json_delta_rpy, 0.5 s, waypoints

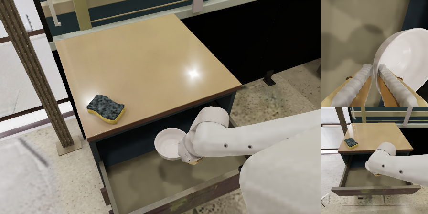R 530 -36 159, 38 8 -92, 90 19 38, 4. Camera 124 230 939, 61 -28 -74, -42 -91 0

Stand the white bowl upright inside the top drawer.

{"arm": {"position": {"x": 5.8, "y": 1.4, "z": -64.4}, "rotation": {"roll": -0.2, "pitch": 0.4, "yaw": 0.3}, "grip": 0.00}}
